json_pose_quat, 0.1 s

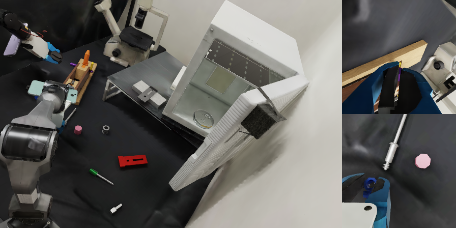R 255 -46 49, 24 21 -95, 62 -78 -1, 23. L 541 236 92, 67 -13 -73, 69 46 55, 0. Camera -174 -509 867, 74 13 -66, 47 -80 37
{"right": {"position": [0.255, -0.046, 0.049], "rotation": [0.058, -0.932, -0.325, -0.151], "gripper": 0.023}, "left": {"position": [0.541, 0.236, 0.092], "rotation": [0.339, 0.501, 0.785, 0.136], "gripper": 0.000}}

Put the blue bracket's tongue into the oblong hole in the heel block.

{"right": {"position": [0.253, -0.048, 0.056], "rotation": [0.056, -0.932, -0.325, -0.151], "gripper": 0.006}}
